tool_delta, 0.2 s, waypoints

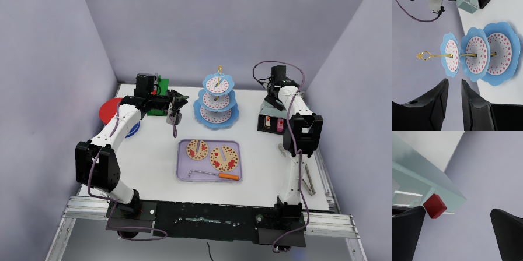R 482 756 713, 56 67 49, 51 -74 43, 92. L -34 629 583, 93 31 20, -22 91 -36, 18. Camera 921, 1 83 56, 100 -1 0

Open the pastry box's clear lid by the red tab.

R498502499499499500501 L500500500500500500499
